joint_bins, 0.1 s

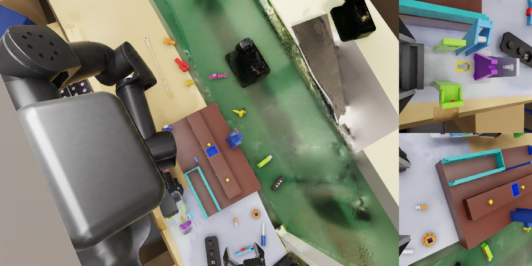R joints 65 -53 -27 -123 -8 9 50, 200 -331 151, 20 55 -81, 94 -34 0, 83. L joints -29 25 -96 -126 41 68 19, 68 -85 73, -2 -49 -87, -100 3 1, 56. Camera 192 -67 973, 8 16 -98, 88 -48 0

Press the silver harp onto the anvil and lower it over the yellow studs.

128 128 128 128 128 128 128 197 127 134 137 114 137 137 130 103
